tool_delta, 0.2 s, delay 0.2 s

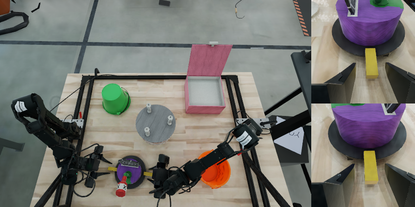R -44 891 46, -81 58 11, 14 0 99, 40. L -250 885 74, 81 58 -11, -14 1 -99, 40. Camera 919, -2 90 44, 100 2 0

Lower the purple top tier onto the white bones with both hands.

R497500504500500500499 L498501505500500500499
